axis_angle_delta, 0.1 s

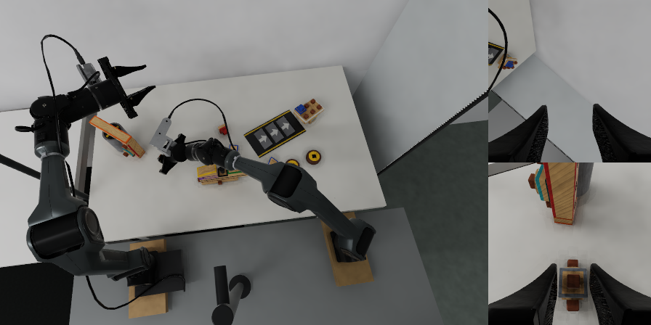R 349 251 54, 32 63 -71, 89 -45 1, 36. L 415 208 370, 57 -79 -24, 63 23 74, 48. Camera -46 -5 908, 37 -2 -93, -9 -100 -2

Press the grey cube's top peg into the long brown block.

right position: 0.0 0.1 -0.5; rotation: -0.50 0.65 -0.57 0.4; gripper: 3.5
left gripper: 4.8
